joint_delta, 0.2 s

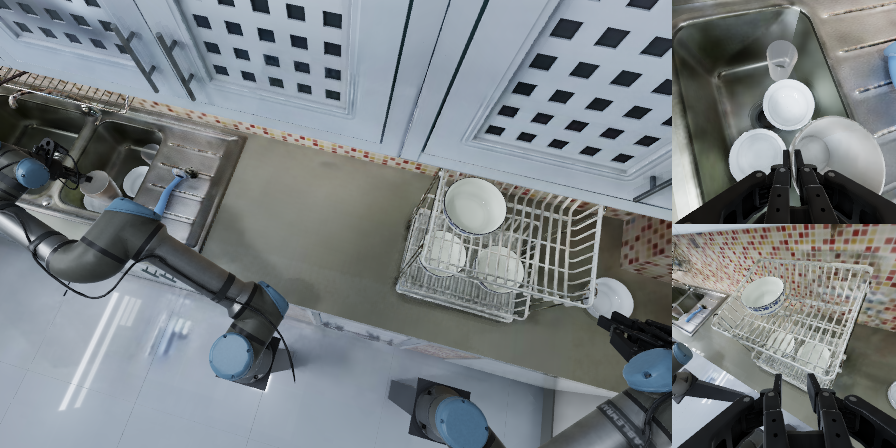R joints -128 -65 -93 -106 132 -61, 268 -458 524, 50 47 -73, 48 -85 -22, 32. L joints -15 -151 -36 -90 72 92, 421 1050 74, 29 -21 -94, -30 -95 12, 8. Camera 62 36 1261, 33 9 -94, 26 -97 0

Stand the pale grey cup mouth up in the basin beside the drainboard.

R500500500500500500501 L506479522496502506492
